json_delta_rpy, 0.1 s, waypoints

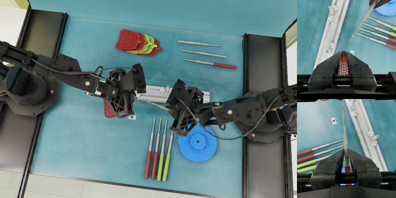R -51 -96 168, 19 54 -82, 95 -32 1, 8. L -20 36 167, 15 -48 -86, -95 -30 0, 8. Camera -239 -27 897, 29 2 -96, 11 -99 1

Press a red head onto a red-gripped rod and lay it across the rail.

{"right": {"position": {"x": 2.7, "y": 3.8, "z": -1.0}, "rotation": {"roll": 0.1, "pitch": -0.3, "yaw": 0.0}, "grip": 0.00}, "left": {"position": {"x": 0.6, "y": -5.8, "z": 1.0}, "rotation": {"roll": -0.7, "pitch": -0.6, "yaw": -1.0}, "grip": 0.00}}
